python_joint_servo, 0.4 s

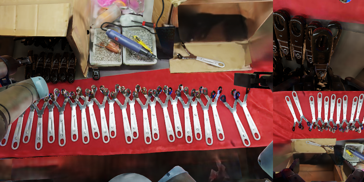R joints 45 -128 111 -95 -71 -41, 370 -278 418, 47 -1 -88, -1 100 -1, 88. L joints 110 -61 116 -180 -109 3, 601 488 73, 62 -11 -78, -12 97 -23, 27. Camera 147 8 892, 36 1 -93, 2 -100 0
right.servo_j([0.780, -2.230, 1.941, -1.665, -1.240, -0.720])
right.gripper.move(0.088)
left.servo_j([1.915, -1.073, 2.025, -3.145, -1.904, 0.055])
left.gripper.move(0.027)

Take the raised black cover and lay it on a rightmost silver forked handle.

left.servo_j([1.889, -1.118, 2.057, -3.136, -1.831, 0.092])
left.gripper.move(0.000)
